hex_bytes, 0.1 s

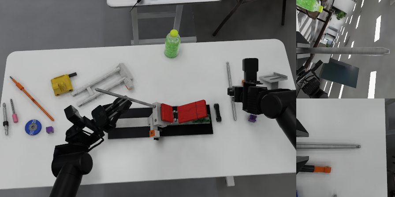R 341 1047 447, -1 87 50, 100 0 2, 33. L -74 921 352, 79 -33 52, 40 -36 -84, 10. Camera 1107, 0 93 37, 100 0 0

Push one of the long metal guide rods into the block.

800800800800800800B317F78067FD800800800FFF
